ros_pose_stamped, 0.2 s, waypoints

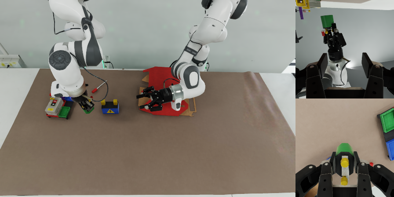R 569 -319 164, -12 -2 -99, -57 -82 9, 37. L 556 -53 191, 28 -96 -1, 96 28 -1, 61. Camera 1059 -56 891, -60 5 -80, 3 100 4
right_pose: {position: {x: 0.5695, y: -0.3193, z: 0.1637}, orientation: {x: 0.951, y: -0.302, z: -0.055, w: 0.029}}
right_gripper: {position: 0.0371}
left_pose: {position: {x: 0.5564, y: -0.0527, z: 0.1912}, orientation: {x: 0.423, y: 0.572, z: -0.423, w: 0.561}}
left_gripper: {position: 0.0610}

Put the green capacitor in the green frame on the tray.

right_pose: {position: {x: 0.5552, y: -0.3711, z: 0.1528}, orientation: {x: 0.973, y: -0.219, z: -0.044, w: 0.054}}
right_gripper: {position: 0.0004}
left_pose: {position: {x: 0.5567, y: -0.0521, z: 0.1909}, orientation: {x: 0.423, y: 0.573, z: -0.424, w: 0.559}}
left_gripper: {position: 0.0613}
